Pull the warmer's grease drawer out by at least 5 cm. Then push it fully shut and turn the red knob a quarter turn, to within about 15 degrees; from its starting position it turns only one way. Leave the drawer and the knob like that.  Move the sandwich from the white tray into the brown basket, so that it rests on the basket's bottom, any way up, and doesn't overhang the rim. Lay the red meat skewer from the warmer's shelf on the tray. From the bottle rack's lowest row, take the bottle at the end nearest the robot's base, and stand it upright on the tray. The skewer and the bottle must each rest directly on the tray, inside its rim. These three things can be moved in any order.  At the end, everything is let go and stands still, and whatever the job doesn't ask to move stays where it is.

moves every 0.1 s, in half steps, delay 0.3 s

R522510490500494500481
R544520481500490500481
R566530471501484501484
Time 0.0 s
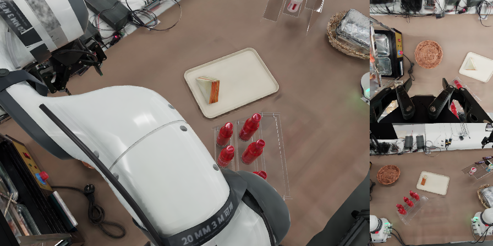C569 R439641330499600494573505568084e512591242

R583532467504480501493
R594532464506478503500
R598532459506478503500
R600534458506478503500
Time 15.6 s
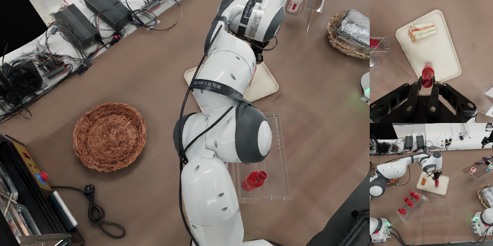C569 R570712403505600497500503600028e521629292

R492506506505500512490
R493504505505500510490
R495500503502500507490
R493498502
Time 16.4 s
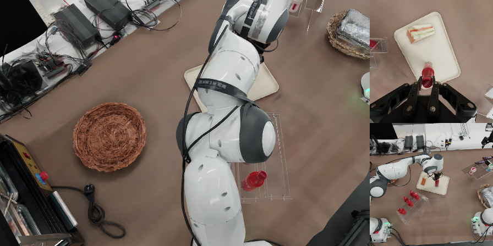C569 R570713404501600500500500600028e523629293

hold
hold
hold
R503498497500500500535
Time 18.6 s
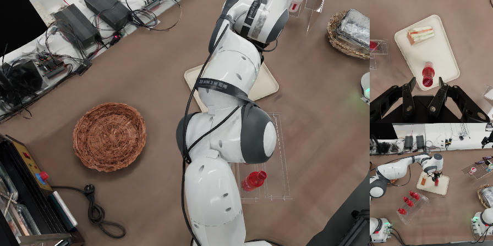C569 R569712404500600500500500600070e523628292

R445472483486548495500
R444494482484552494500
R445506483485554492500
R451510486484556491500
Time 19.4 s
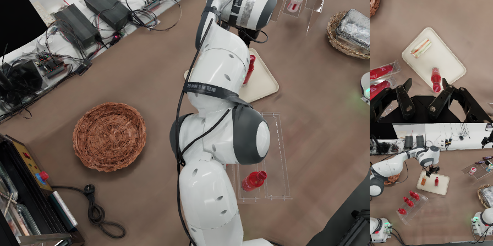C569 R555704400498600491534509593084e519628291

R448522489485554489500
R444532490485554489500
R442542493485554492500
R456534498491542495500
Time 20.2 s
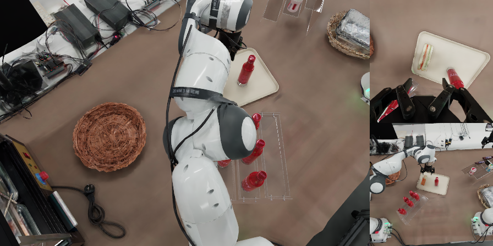C569 R540712395498598478574516565084e515634294

R467520500496524499500
R472518501494520500500
R475514501496518502500
R476512503497518500500
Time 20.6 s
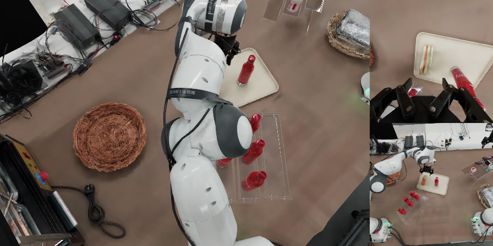C569 R536717394497597476582516554084e513636295

R478512504497518500500
R476512503497518500500
R478510504499514501500
R482506505499510501500
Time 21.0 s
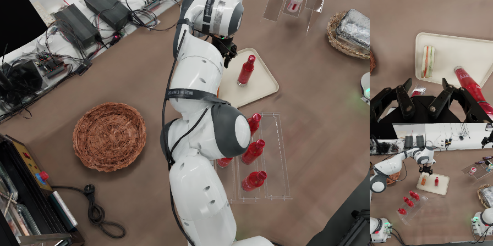C569 R534719393496597474585517550084e513637295

R486502506499508501500
R488500505499508501500
R489498506499508501500
R489498506499508501500
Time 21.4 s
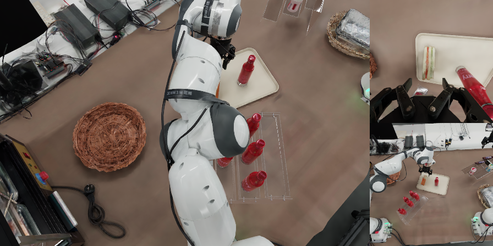C569 R532721393496596474587517547084e512638295

R492500506499506501500
R496500504
R500502503
hold
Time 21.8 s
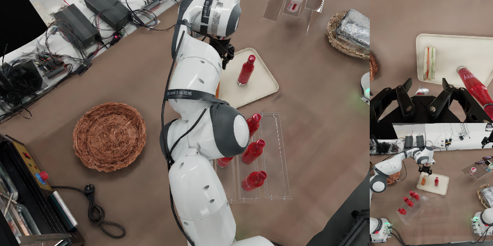C569 R531720393495596473588517545084e512638295

hold
hold
hold
hold
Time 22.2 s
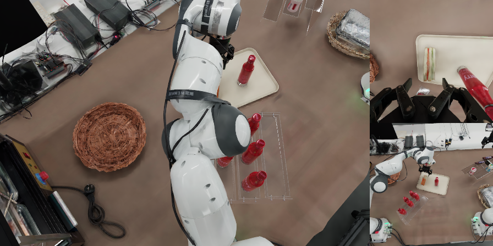C569 R531721393494596473588518544084e513639296

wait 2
R500524494
R501550490
R501570487
R502576489
R502570491
R503550494
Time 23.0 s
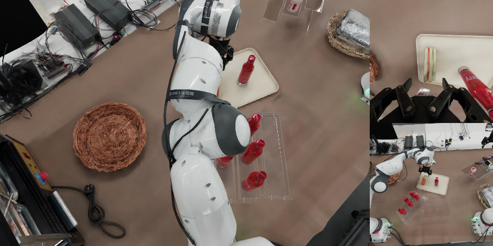C569 R531723393494596472588518543084e513640296

R503538494506498500500
R504528496506496500500
R504526496506496500500
R504524496504496501500
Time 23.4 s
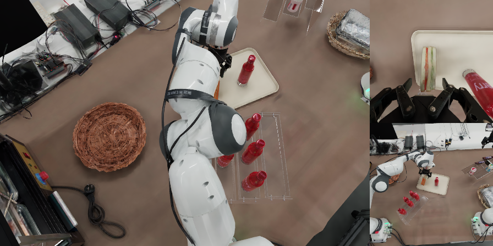C569 R531733391494596471589518542084e512642297

R503526497504496501500
R503526497504494501500
R504528498506494500500
R504522498506494500500
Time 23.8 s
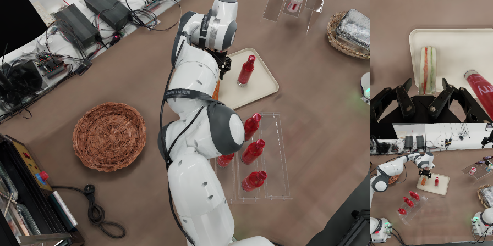C569 R530736390494596471589518541084e511643297

R506516500506494500500
R506510500506494500500
R506508500504494501500
R506508500504494501500
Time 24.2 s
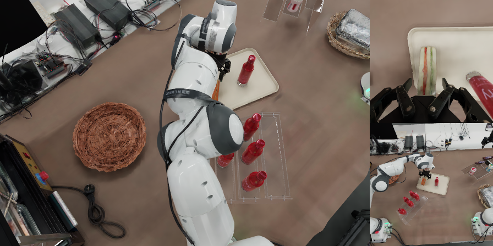C569 R530739390494596471589518541084e510643297

R506506500504494501500
R504506498504496501500
hold
R498496496
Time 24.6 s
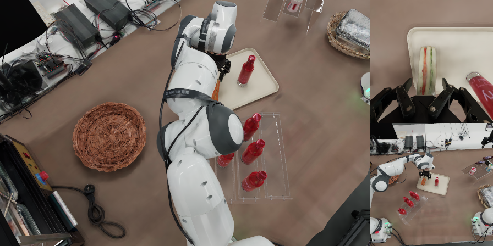C569 R531739390494596472589518542084e510643296

R498492496
R500488497
R501490499
R503494500
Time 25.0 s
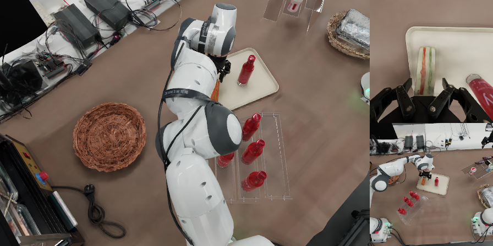C569 R531741390494596473588518544084e509643296

hold
hold
R500504500
R500504500
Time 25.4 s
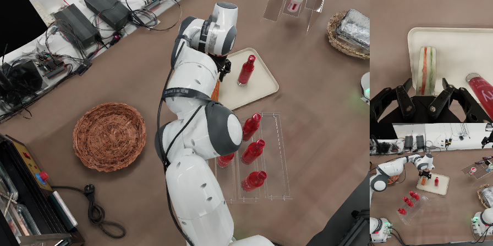C569 R531739390493596474588518544084e509641296

hold
hold
hold
hold
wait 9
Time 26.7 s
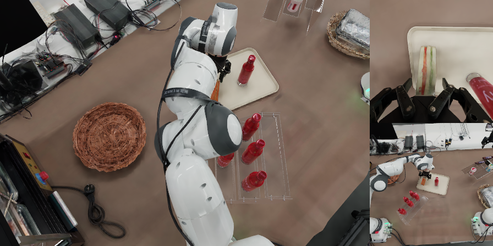C569 R531740389494596473588518544084e509641296

R500498503501500499460
R500498503501500499460
R500498503501500499460
R500500503500500500460
R501500501500500500460
R501500501500500500460
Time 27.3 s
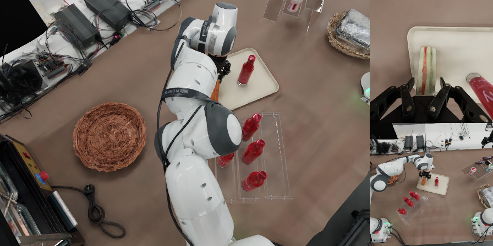C569 R531740390494596473588518544068e509641296

R503500500500500500460
R503502500500500500462
R503502500500500500462
R503502500500500500462
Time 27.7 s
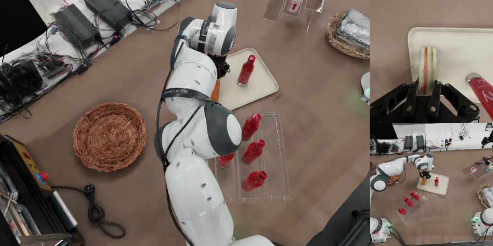C569 R531739390494596474588518544038e509641296

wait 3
R503468500
R503434500
R487398491
R468370476
R441380458
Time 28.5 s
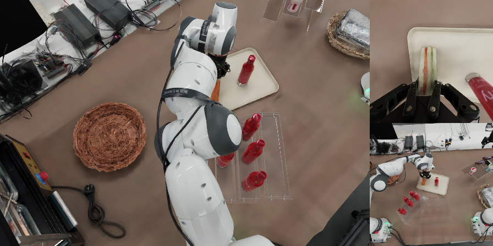C569 R531739390494596474588517544038e509641295

R422400443495502503490
R411438428493504502490
R409466418492504500490
R410484414492504500490
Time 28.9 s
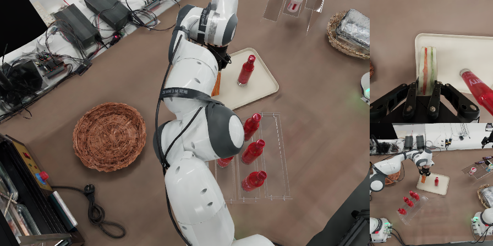C569 R529725391495597476588516546038e508635293

R412490418494504500490
R417490422
R418486424
R418484424
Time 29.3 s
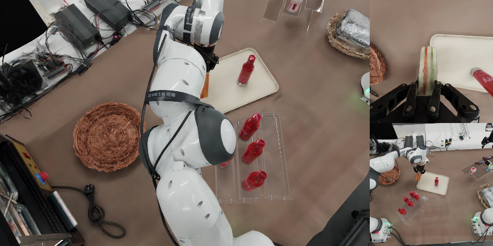C569 R515720384494596474587517546038e502628287

R417484422
R417484422
R417486422
R418486421497504503490
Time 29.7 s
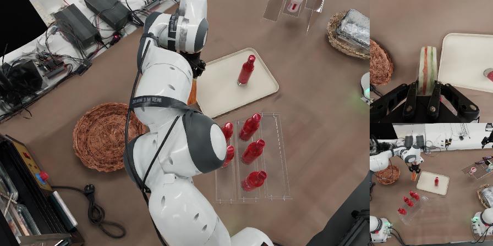C569 R503721377495596474587517545038e496623281

R419486422
R419488422
R418488424
R417488422
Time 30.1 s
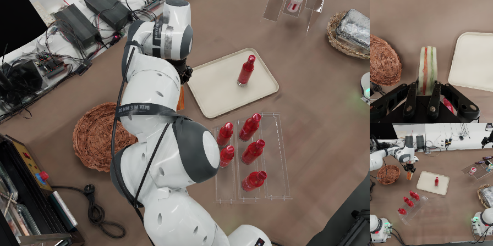C569 R491720370494596473587518545037e492618274

R414488422
R414488422
R415488421
R417488422
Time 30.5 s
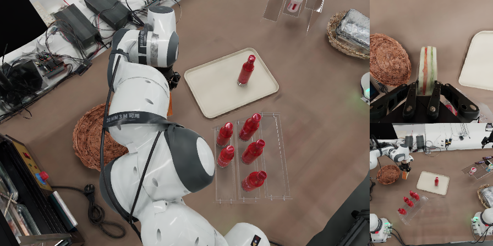C569 R479720363494596473588518545037e489615269

R419490422497502503490
R419490422
R421490423
R419488422
